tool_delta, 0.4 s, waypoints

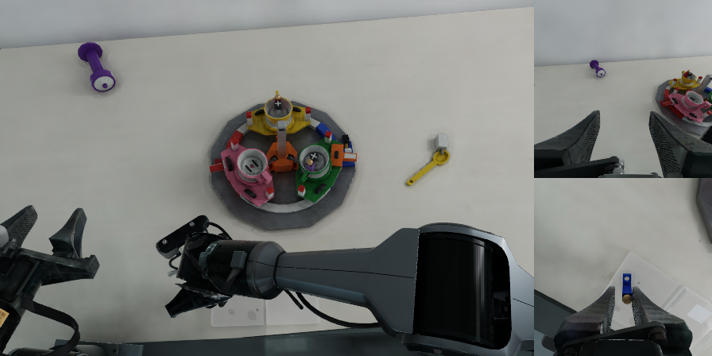R -102 655 119, -7 99 8, 83 1 56, 22. L -293 457 167, 5 41 91, 100 2 -6, 62. Camera 695, -4 90 43, 100 4 0

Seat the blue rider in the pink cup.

R501504513499499500499 L500500501500500499499
